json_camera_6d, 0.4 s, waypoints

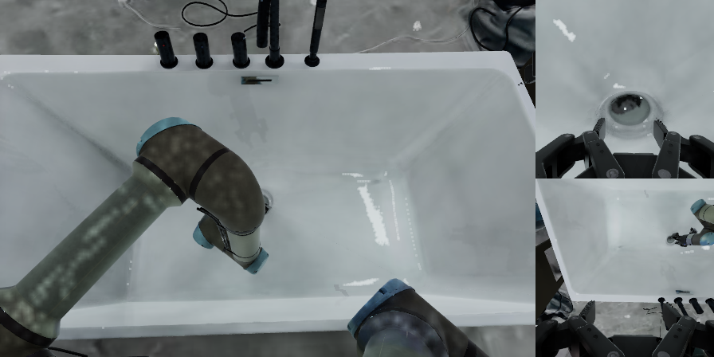R 369 -130 442, 0 -3 100, -100 3 0, 88. L -33 78 1266, 27 8 96, -78 -56 27, 66. Camera 1309, 1 -45 -89
{"right": {"position": [0.369, -0.130, 0.442], "rotation": [0.029, 0.999, 0.031, -1.000, 0.029, -0.003], "gripper": 0.088}, "left": {"position": [-0.033, 0.078, 1.266], "rotation": [-0.560, 0.824, 0.085, -0.785, -0.560, 0.265], "gripper": 0.066}}

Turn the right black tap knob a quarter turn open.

{"right": {"position": [0.369, -0.130, 0.442], "rotation": [0.029, 0.999, 0.031, -1.000, 0.029, -0.003], "gripper": 0.088}, "left": {"position": [-0.028, -0.021, 1.191], "rotation": [-0.679, 0.727, 0.103, -0.689, -0.680, 0.252], "gripper": 0.066}}
